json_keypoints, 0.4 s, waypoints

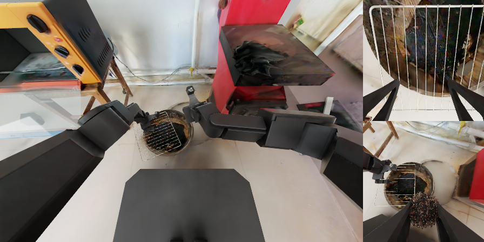R 537 -12 424, 58 25 -77, 39 -92 -1, 39. L 592 244 171, 9 -20 -98, -92 -40 0, 90. Base. Camera 219 26 878, 50 0 -86, 0 -100 0
{"right": {"points": [467.6, -42.2, 516.6, 525.7, 15.4, 424.0, 548.9, -38.9, 423.6]}, "left": {"points": [581.2, 268.5, 288.3, 541.9, 222.2, 171.2, 642.3, 266.4, 171.3]}, "base": [0.0, 0.0, 0.000]}

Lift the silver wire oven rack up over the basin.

{"right": {"points": [450.5, -33.6, 456.9, 507.4, 23.9, 364.2, 530.8, -24.8, 364.2]}, "left": {"points": [581.6, 269.0, 275.2, 541.9, 223.2, 158.0, 642.3, 267.3, 158.1]}}
